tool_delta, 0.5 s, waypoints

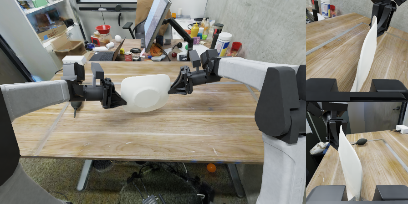R 72 400 438, -97 25 3, 5 10 99, 9. L -130 413 390, 84 37 39, 48 -17 -86, 14. Camera 542, -1 73 69, 100 1 0

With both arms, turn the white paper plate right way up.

R504497573512501450491 L484479446516507552486
